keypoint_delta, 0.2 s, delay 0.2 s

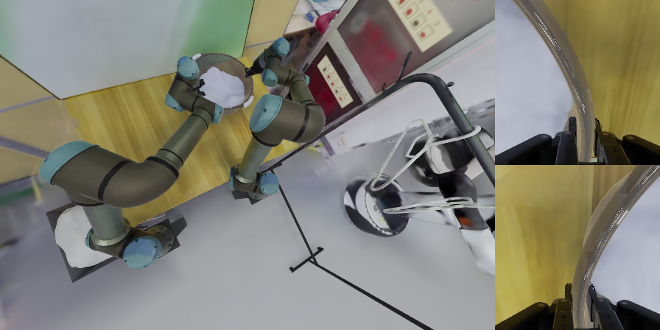R 200 813 772, -29 92 27, -88 -14 -46, 18. L -114 812 609, -5 92 40, -88 15 -46, 18. Camera 990, 23 95 23, 97 -23 0

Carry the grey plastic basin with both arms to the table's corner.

R590509578485496491517502508 L588508578516498507485503491
